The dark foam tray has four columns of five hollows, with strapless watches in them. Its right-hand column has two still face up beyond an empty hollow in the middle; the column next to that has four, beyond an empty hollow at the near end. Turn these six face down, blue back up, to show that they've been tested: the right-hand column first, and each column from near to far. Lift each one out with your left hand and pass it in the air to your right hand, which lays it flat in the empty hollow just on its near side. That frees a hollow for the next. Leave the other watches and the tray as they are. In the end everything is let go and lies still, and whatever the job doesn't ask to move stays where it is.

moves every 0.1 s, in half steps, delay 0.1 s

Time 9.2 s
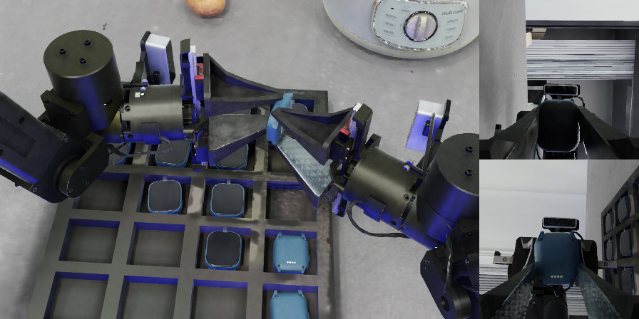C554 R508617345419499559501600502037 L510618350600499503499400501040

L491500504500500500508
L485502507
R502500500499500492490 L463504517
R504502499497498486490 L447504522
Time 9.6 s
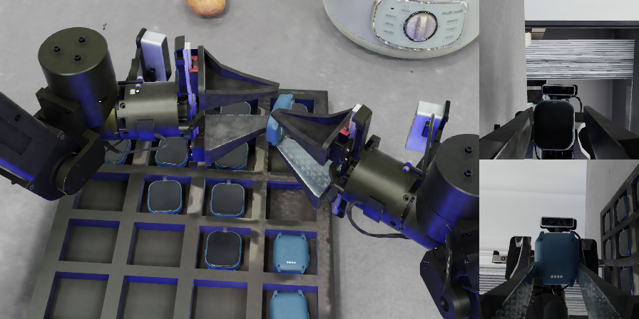C554 R508618345419501559502600501037 L508618352600499503499400500049

R507506497492496471490 L427504532498492500500
R509510492488494459490 L415504534498486500500
R510520488485490444490 L421502533498486500500
R512532486481488432490 L432502529500488500500
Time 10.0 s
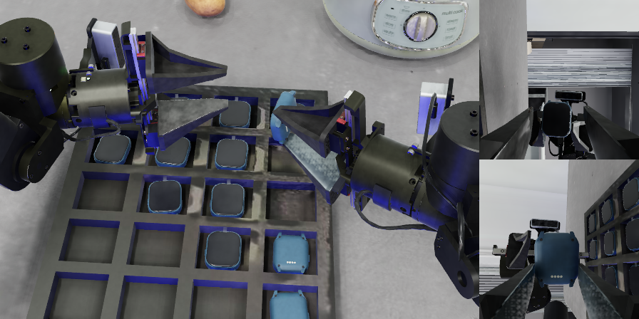C554 R510617345420522556525597497037 L493618359599499511499400500049

R511540484478488427490 L457502518500494500500
R511544482478490425490 L472504511
R512546479478490425490 L487504505
R515544481480490424490 L494504501
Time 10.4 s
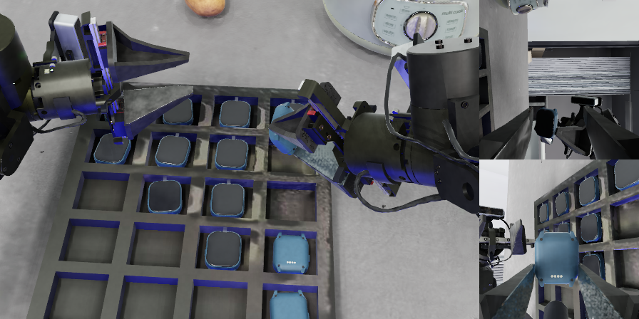C554 R510622344436561546565576490037 L486618362599498514498400500049

R515546481480490424490
R515548481480490426490
R517552483480490426490
R519554484480492426490
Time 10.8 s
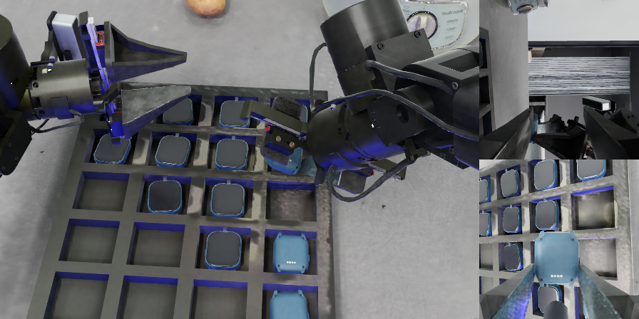C554 R510629342468588534592538489037 L486618361599498513498400500049

R518556486481494434490
R518556488485494444490
R517548493491498465490
R513538495495500483490
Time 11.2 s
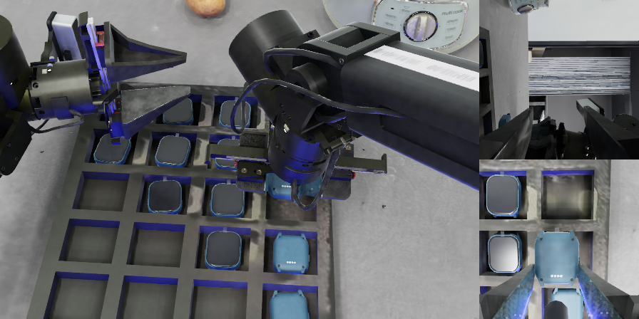C554 R511640340499597524600503492037 L486618362599499513498400500049

R508518499499502494490
R506508499
R504502499
hold
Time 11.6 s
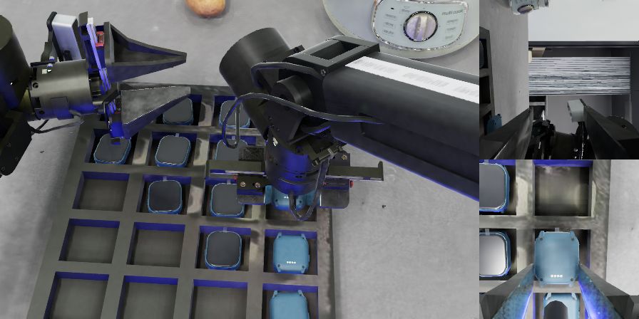C554 R512642340500597524600502492037 L486618362599499513499400500049

R504502499
hold
hold
hold
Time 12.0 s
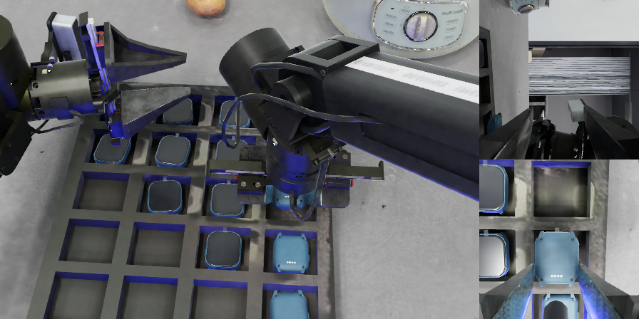C554 R512642340501597524600501492037 L486618362599499513499400500049

R504506497
R504512497
R504518497498500502490
R502520502
R498520502
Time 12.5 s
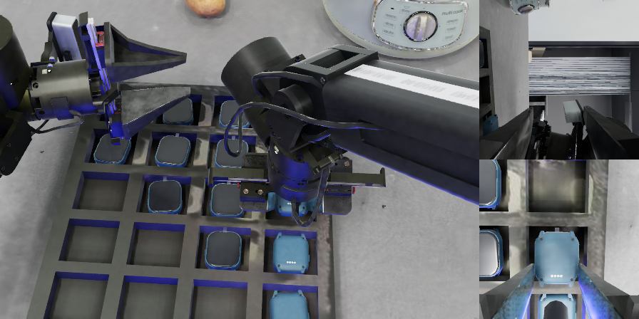C554 R513645340502597523600500492037 L486618362599499513499400500049

R496520503
R496516503
R496516503
R496508501500498502514
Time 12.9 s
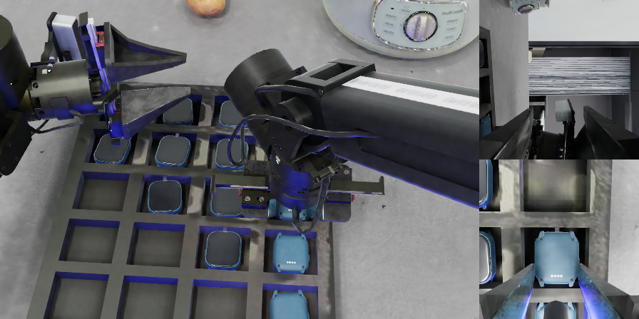C554 R513649340502597523600500492037 L486618362599499513499400500049

R496504501500498502506
hold
hold
hold
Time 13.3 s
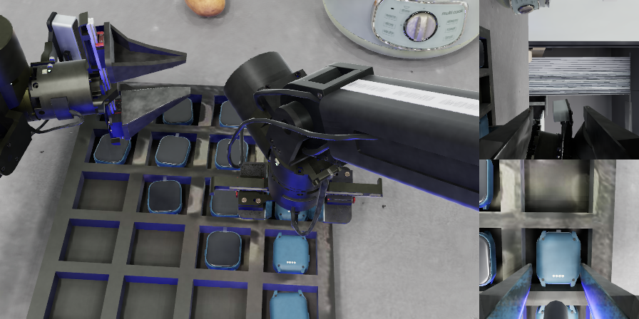C554 R513649340501597523600501492042 L486618362599499513499400500049

hold
R500490500
R500478500
R500462500502502510500 L511504506501498506493
R502450502504504522500 L522508510500498512493
R506450501508508541510 L543516520505496528500
R508458500510508555510 L557524524509494539500
